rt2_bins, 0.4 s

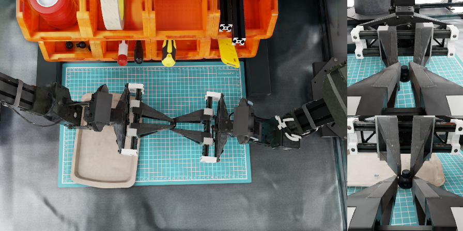R -61 -35 73, 12 99 -2, 99 -12 0, 13. L -59 -18 89, -11 -99 0, -99 11 0, 6. Camera -176 -5 800, 18 -4 -98, -3 -100 3

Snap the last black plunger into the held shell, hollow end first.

0 127 128 128 128 128 98 255 128 128 128 128 128 128 255
